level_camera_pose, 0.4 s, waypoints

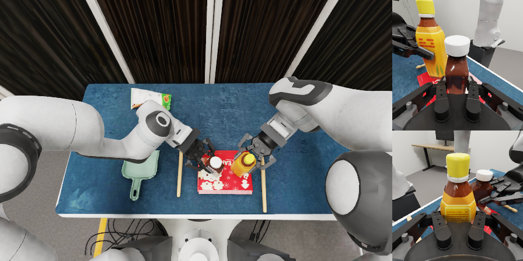R 157 755 193, -67 46 -58, -68 -5 74, 57. L 46 786 195, 73 46 -51, -60 5 -80, 36. Camera 874, -2 92 39, 100 2 0
R539689298433546442432495574057 L511696299573546449440505420036

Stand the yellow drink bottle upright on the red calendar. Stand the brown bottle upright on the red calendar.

R540690298434546441432496573084 L511697299572546449440506420066
